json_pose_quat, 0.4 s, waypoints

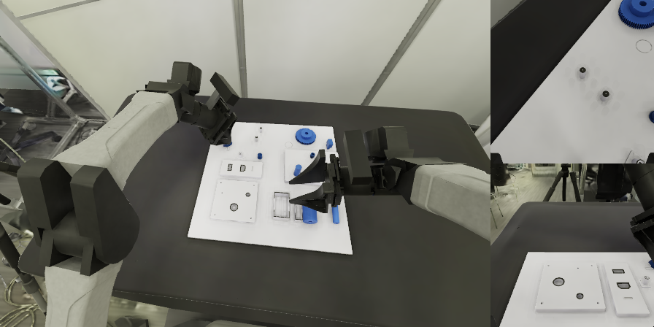R 396 -64 82, 3 97 -24, 100 -3 0, 44. L 583 126 39, 39 -56 -73, -83 -55 -2, 36. Camera 191 13 515, 54 8 -84, 8 -100 -4
{"right": {"position": [0.396, -0.064, 0.082], "rotation": [0.428, -0.564, -0.549, -0.444], "gripper": 0.044}, "left": {"position": [0.583, 0.126, 0.039], "rotation": [0.166, 0.817, -0.444, 0.328], "gripper": 0.036}}

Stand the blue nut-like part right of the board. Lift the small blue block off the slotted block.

{"right": {"position": [0.396, -0.065, 0.082], "rotation": [0.427, -0.564, -0.549, -0.445]}, "left": {"position": [0.577, 0.123, 0.025], "rotation": [0.170, 0.822, -0.443, 0.316], "gripper": 0.033}}
